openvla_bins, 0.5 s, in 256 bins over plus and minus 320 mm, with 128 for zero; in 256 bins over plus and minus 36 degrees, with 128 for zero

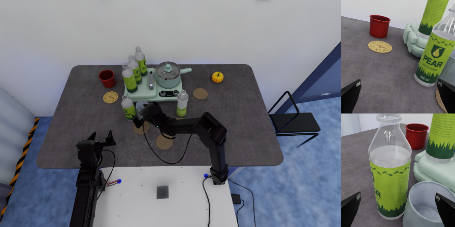R -176 -15 1003, -72 -34 60, 65 -65 41, 88. L -355 102 938, 3 -73 68, 98 -12 -18, 88. Camera 977, 0 -53 -85

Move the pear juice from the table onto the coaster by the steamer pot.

119 124 131 128 125 126 255 128 128 128 128 128 128 255
